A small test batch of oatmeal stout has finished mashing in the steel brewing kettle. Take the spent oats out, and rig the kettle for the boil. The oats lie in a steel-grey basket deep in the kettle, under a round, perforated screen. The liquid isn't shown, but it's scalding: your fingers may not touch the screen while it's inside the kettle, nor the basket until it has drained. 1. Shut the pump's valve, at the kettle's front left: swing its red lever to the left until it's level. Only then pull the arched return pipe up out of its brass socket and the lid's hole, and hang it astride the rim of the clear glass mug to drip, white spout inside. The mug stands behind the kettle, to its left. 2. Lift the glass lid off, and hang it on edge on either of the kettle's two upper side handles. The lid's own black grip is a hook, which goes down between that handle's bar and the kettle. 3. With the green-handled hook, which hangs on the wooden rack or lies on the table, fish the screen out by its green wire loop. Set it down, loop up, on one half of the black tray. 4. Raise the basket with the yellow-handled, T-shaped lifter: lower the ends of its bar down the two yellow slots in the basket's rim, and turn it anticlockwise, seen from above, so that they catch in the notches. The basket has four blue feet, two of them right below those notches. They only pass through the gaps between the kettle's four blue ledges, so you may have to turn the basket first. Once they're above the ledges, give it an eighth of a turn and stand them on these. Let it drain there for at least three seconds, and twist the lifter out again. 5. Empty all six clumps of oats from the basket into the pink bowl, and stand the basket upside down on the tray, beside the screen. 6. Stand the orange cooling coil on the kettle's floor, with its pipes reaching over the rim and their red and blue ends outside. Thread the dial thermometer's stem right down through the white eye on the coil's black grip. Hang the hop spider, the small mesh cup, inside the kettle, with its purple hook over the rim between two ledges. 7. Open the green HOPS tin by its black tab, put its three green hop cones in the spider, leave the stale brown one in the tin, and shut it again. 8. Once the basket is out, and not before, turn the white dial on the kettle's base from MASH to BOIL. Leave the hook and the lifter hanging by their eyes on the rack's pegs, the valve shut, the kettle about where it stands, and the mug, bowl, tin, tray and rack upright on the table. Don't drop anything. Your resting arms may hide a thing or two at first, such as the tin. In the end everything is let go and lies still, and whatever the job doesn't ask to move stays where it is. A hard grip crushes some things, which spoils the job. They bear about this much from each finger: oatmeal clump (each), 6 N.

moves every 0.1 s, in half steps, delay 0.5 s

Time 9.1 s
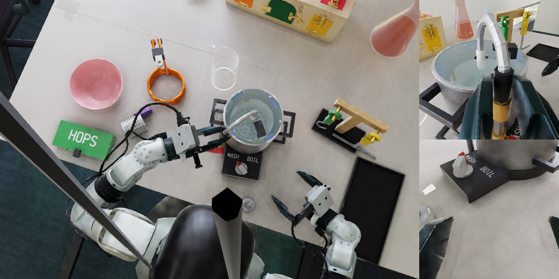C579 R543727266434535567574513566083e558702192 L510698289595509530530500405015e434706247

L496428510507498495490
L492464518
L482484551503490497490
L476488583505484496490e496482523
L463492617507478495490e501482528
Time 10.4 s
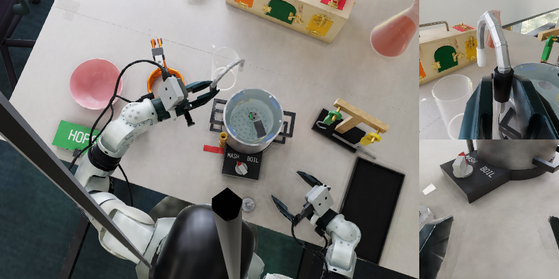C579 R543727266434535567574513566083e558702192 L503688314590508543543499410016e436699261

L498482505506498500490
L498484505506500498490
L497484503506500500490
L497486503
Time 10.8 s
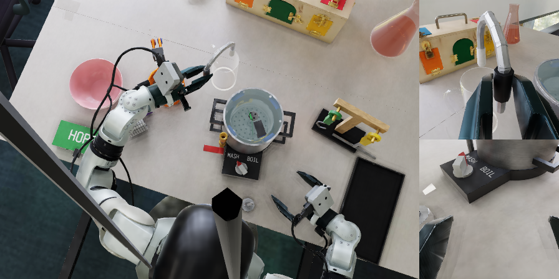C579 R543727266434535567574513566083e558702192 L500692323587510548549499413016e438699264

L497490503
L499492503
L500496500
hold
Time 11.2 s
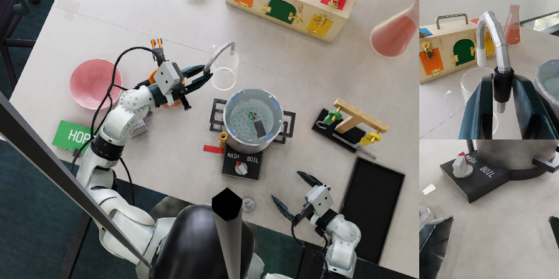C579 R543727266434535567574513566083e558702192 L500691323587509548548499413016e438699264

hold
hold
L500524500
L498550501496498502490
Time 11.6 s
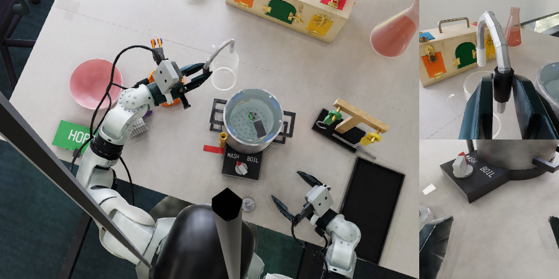C579 R543727266434535567574513566083e558702192 L500690324587509549549501413016e438699264

L498572501
L500578500
L502552499
L502546499
L501544497
L501550497
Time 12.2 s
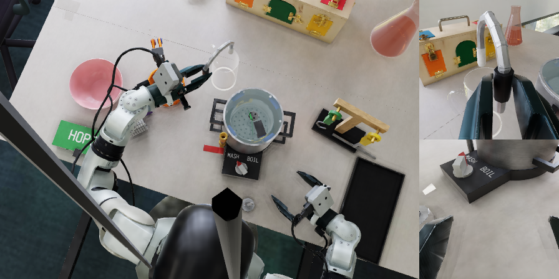C579 R543727266434535567574513566083e558702192 L499694324587508549549501413016e438700263

L501540497
L503534497
L503530497
L502530495
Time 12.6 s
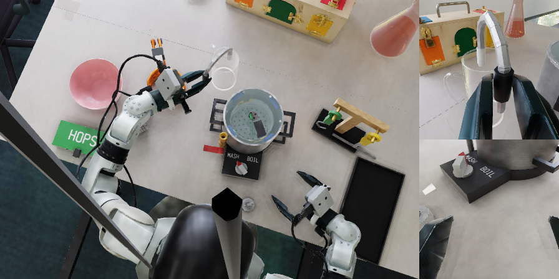C579 R543727266434535567574513566083e558702192 L499702324586509550550501413016e440703261

L502528495
L504526494
L505526496
L504524494
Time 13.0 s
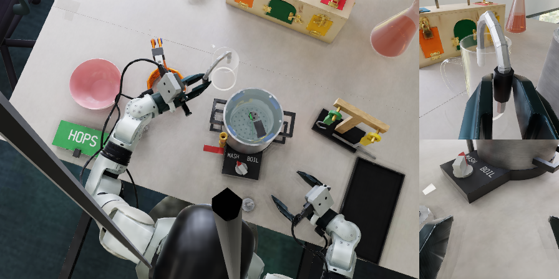C579 R543727266434535567574513566083e558702192 L499708324586509550550501414016e441705260

L504518494
L504512494
L504510494497502499515
L504510494497502499515
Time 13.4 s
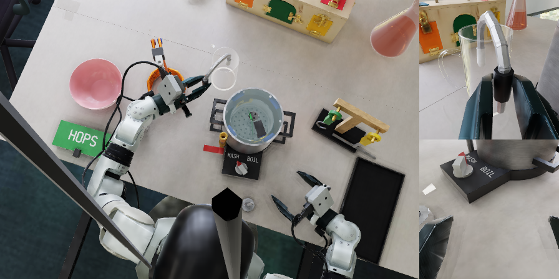C579 R543727266434535567574513566083e558702192 L499711324586509550550501414016e442706259

L505510496497502499512
L505510496
L503508497
L503502497
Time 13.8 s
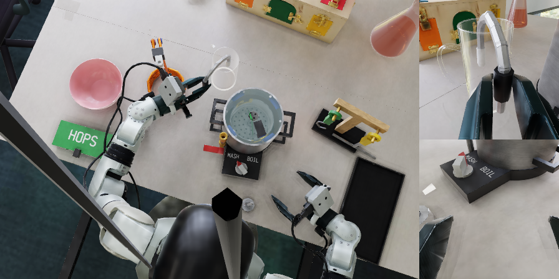C579 R543727266434535567574513566083e558702192 L499712324586509550550501414016e442706259

hold
hold
hold
hold
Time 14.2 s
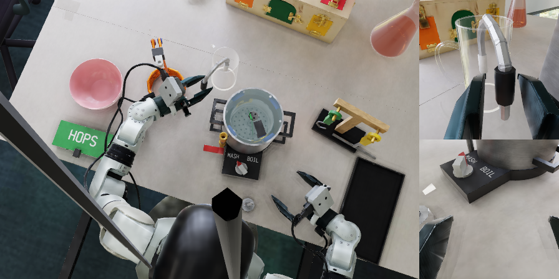C579 R543727266434535567574513566083e558702192 L499713324586509550550500413029e443707259

hold
R500480500 L485498491
R499460498 L472498484
R495440504503496492460 L461492479
R493432509507492486460 L462484481
R486438523515482468465 L476484488
R481446534524476453484 L488486498
R478458537529472443494 L495490504
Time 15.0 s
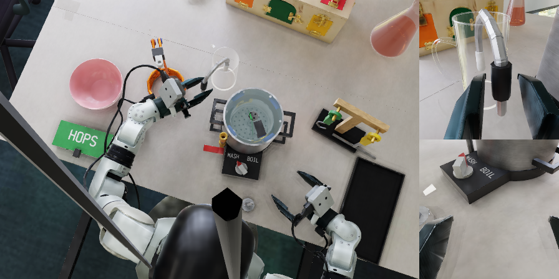C579 R543726266435536567574513566083e558702192 L498714323586510549550500413029e442707258

R479468532528472441500 L495494504
R481468532527472439500 L495494504
R480470530529472438500 L495494504
R480472525530472440500 L497496503
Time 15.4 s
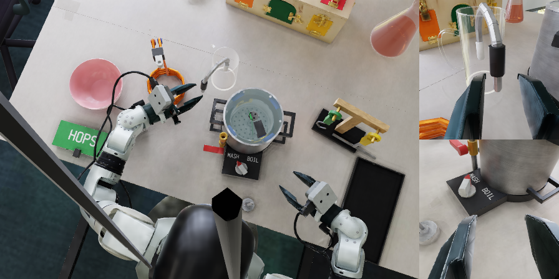C579 R541714270435540564568495573036e563697194 L493714319587510549549500413029e438706254

R481474523530474440500 L497498503
R483474522530472440500
R485476521531472440500
R485482517531470438500
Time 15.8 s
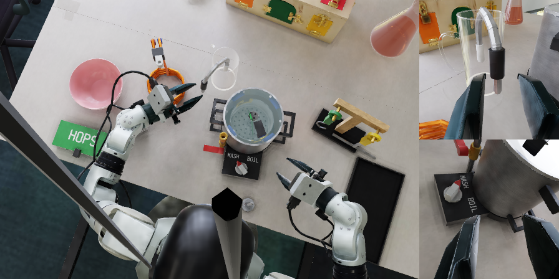C579 R538707276440551561547461579035e569694201 L493713319587509549549500413029e438706254

R486484514531470438500
R488488513531468438500
R490490513530468440500
R492492512528468441500
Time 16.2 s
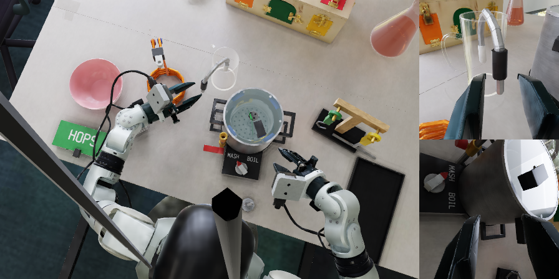C579 R534703279447558562519438576035e572690208 L492713320586509550550500413029e438706254

R494492511529468443500
R497494510529468443500
R499496509529468443500
R501494508528466441500
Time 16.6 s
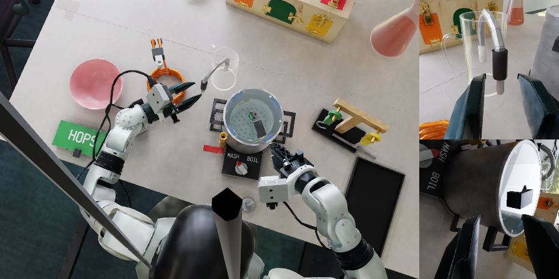C579 R531700281456563564481424562035e574685213 L492713320586509549550500413029e438706254

R501494508528464441500
R504494509527464444500
R506494510525464444500
R507494512525462444500
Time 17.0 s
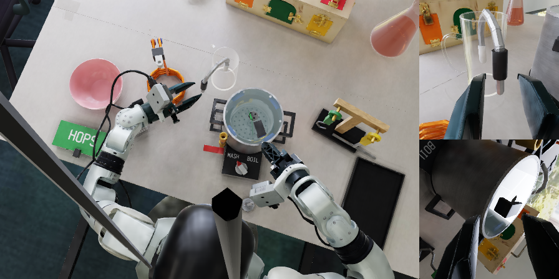C579 R529699283464565566445427542035e575682217 L492713320586509549550500413029e438706254

R507494512526460442500
R507496512524460443500
R505496513524460443500
R505496513519466451500
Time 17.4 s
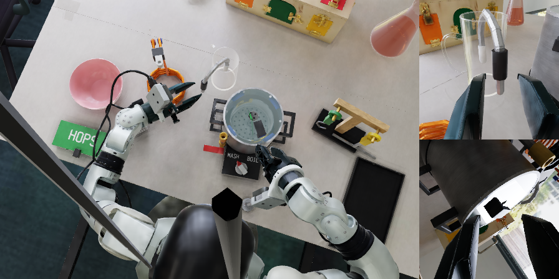C579 R528698283469565569418445515035e575678220 L492713320586509549550500413029e438706254

R503496514516470461500
R507496512510484477500
R509496511506496489500
R508494510
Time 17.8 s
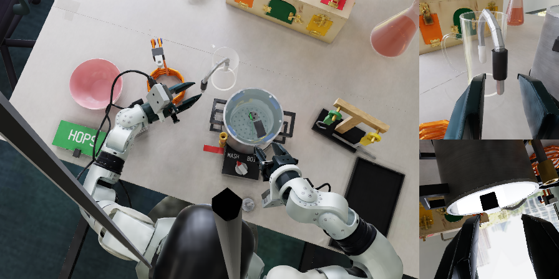C579 R528697284472564571404475485035e576675224 L492713320586509549550500413029e438706254

R506492510
R506492510
R506492510
R506494508
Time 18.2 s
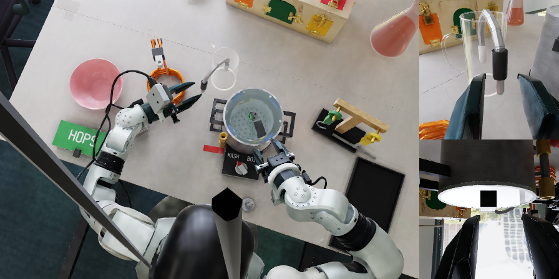C579 R527697285472565571406496467035e575673226 L492713320586509549550500413029e438706254

R502496506
R502496504
hold
hold
hold
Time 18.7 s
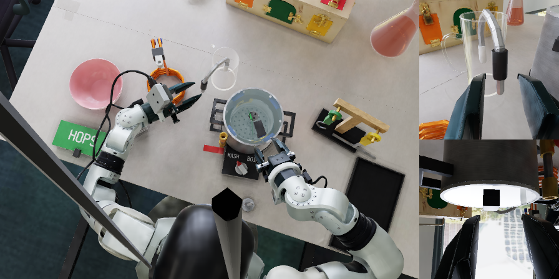C579 R528697285473564572406497467035e575673226 L492713320586509549550500413029e438706254

hold
R500508511
R501516519
R503522523499500498500
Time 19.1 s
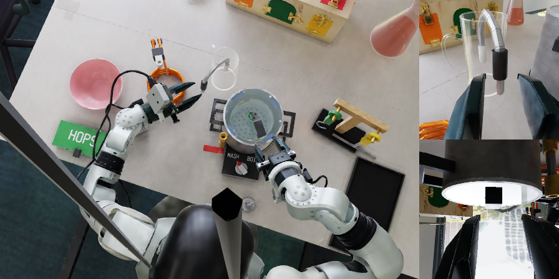C579 R528696286473564572405497468035e575673227 L492713320586509549550500413029e438706254

R504522516
R500520511
R497518510
R495518509
R497516510
R496518510
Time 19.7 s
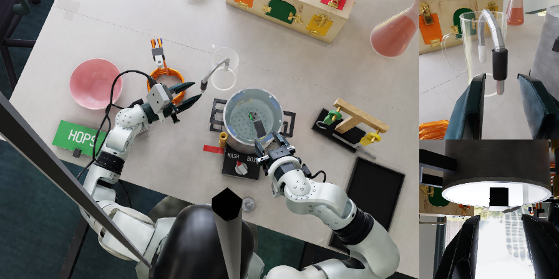C579 R528698290474563573405498468035e574675229 L492713320586509549550500413029e438706254

R497516508
R496512502
R499508498
R498506496497498499465
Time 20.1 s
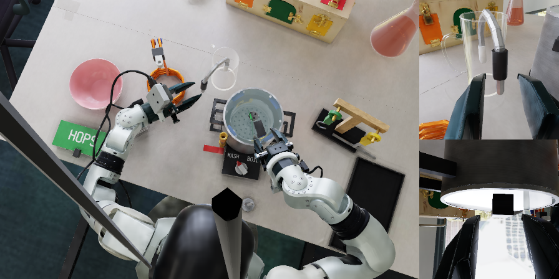C579 R528700292474563573405498469035e573676230 L492713320586509549550500413029e438706254

R498506496497498499465
R498506496497498499479
R498504496497498499483
R498504496499498498483
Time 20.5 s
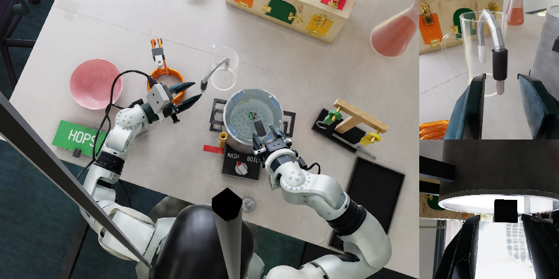C579 R528701293475563573405498469035e573677231 L492713320586509549550500413029e438706254

R498504496499498498483
R499504498
R499504498
R499504498
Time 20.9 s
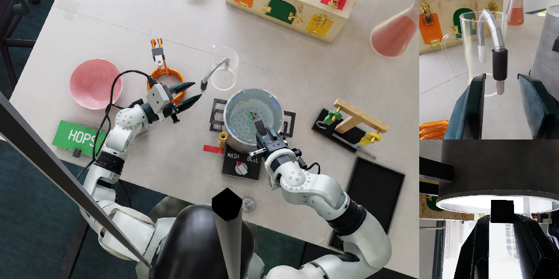C579 R528701293474563573405498468018e573677231 L492713320586509549550500413029e438706254

R499504498
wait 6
R499482498498500501490 L488494492500506500500
R497462499497502503490 L475486482499510498500
R486452502491508515490 L459462474502522495500
R474446506488514529490 L451440470503534490500
R456438514479524543490 L453424474504540488500
R441432515470532553490 L453424476501540487500
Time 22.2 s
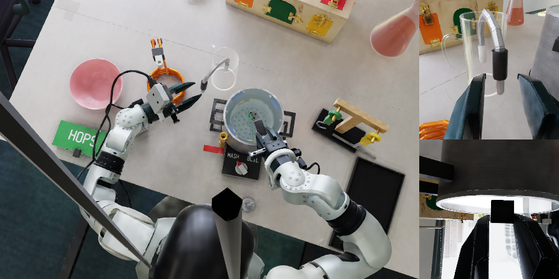C579 R527701293474563573405499468018e572677232 L492713320587509549549500413029e437705254

R434432514461536559490 L466438481502530488500
R440440512458538556490 L473456487501520491500
R444442510455538553490 L486478493498510496500
R443440508454538551490 L491490499
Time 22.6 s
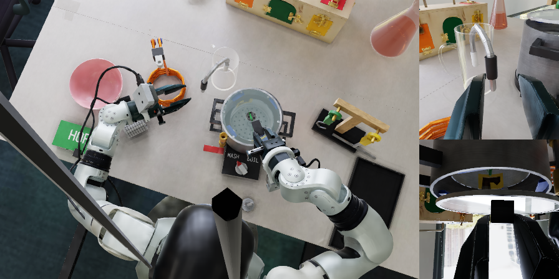C579 R525697292473567569405491471018e571673235 L486706315593507535535501406029e433701254

R443442508451540550490 L496496500
R445444508449542549490 L496498502
R449450508447542545490e464454523 L496498502
R454454508448542543490e470452517
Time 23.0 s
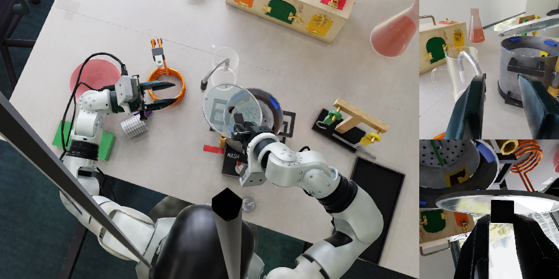C579 R513688293464573558408461493018e565670244 L481696312598501518518501402029e431697258

R460470508449542538490
R460480508447542539490
R465484510448542536490
R470488512447544535490
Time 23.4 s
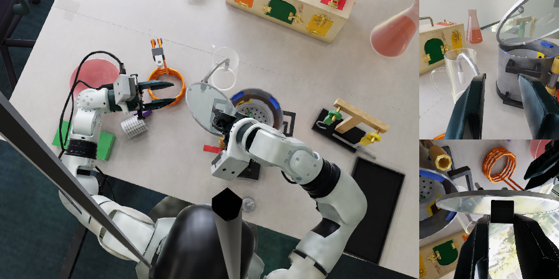C579 R502682293456578544423442526018e558666251 L480696312599501517517500401029e431696258

R481494516448546532490e479484506
R488502518448546530490e483486505
R501516523448548526490
R509528527449550523490
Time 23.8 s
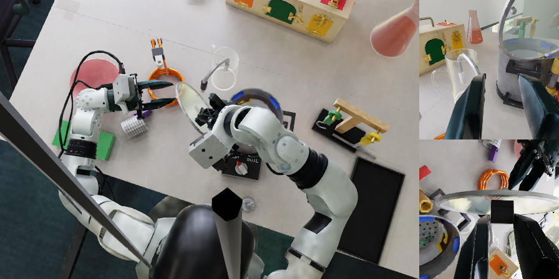C579 R494680293448581529443443559018e552662254 L480695312599501517517500401029e431696259

R523538534449554519490
R532544541453556517490
R539544542460552514490
R540542540466548512490
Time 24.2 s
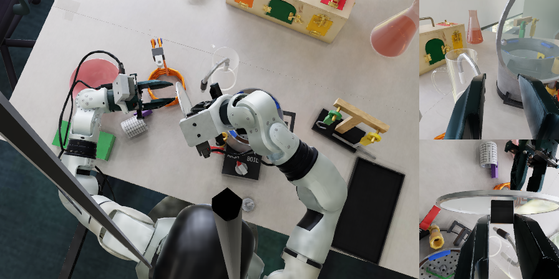C579 R490682294441579516469459586018e548662256 L480696312599501517517500401029e431696259

R529524529480534508490
R518508518487522505490
R508494510497512503490
R503488507499506503490
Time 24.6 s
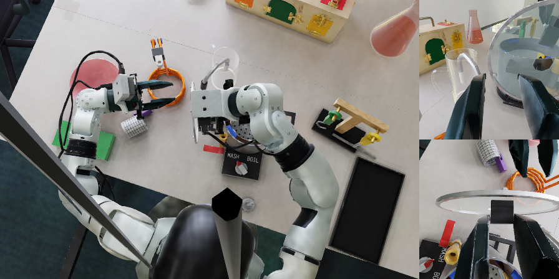C579 R495693300437577511503489599018e546666257 L480696312599501517517500401029e431696258

R500484504
R500484504
R497482503
R497482503
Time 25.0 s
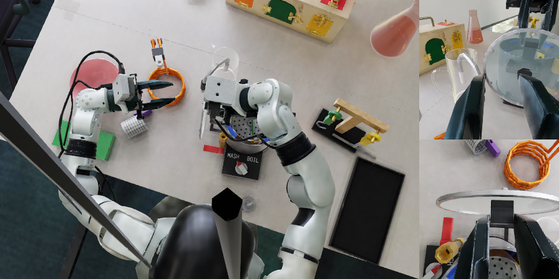C579 R499698304437577512518500598018e546668257 L480696312599501517517500401029e431696258

R499484503
R499488503
R501494502
R501496502
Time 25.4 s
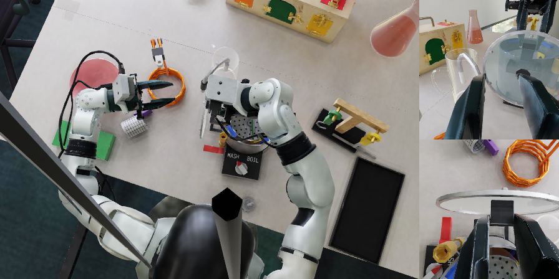C579 R499698304437577512519500598018e546668257 L480696312599501517517500401029e431696258

hold
hold
hold
hold
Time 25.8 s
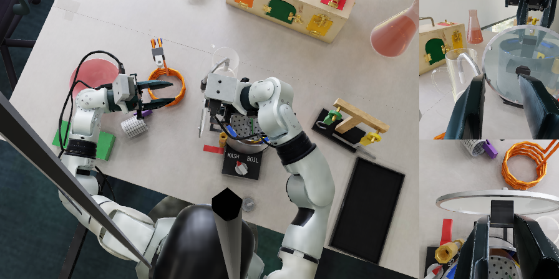C579 R499697304436576512519500598018e546668257 L480696312599501517517500401029e431696258

R511514500497500499490
R519526499
R518530497497498497490
R512534497
R504530498
R502530499
R500522500
